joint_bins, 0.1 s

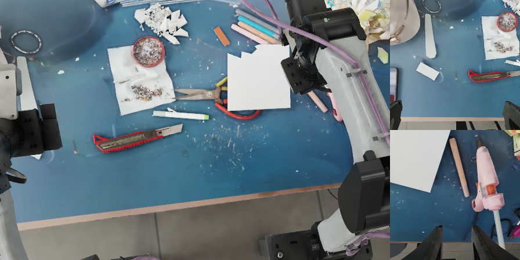R joints 3 101 86 -76 11 -9, 322 -242 159, 1 -18 -98, 22 -96 18, 24. L joints 12 75 91 -79 6 11, 277 269 308, 46 -2 -89, -2 -100 1, 90. Camera 61 23 1056, 21 -3 -98, -14 -99 0

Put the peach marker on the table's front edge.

128 136 124 136 131 128 68 128 128 128 128 128 128 255
